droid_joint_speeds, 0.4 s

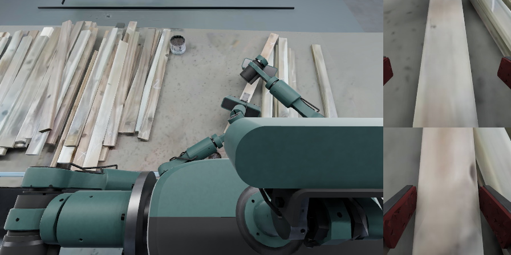R joints 158 -113 52 23 -7 -73 -113, 690 -242 43, 55 -28 -79, -45 -89 1, 49. L joints -96 -133 149 -65 45 65 -38, 487 -139 62, 68 -35 -64, -45 -89 1, 86. Camera -2 105 759, 45 0 -89, 0 -100 0

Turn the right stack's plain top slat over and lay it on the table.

[0.00, 0.00, 0.01, 0.00, 0.01, 0.00, 0.00, 0.94, -0.02, -0.01, -0.03, 0.08, 0.01, -0.06, -0.04, 0.00]
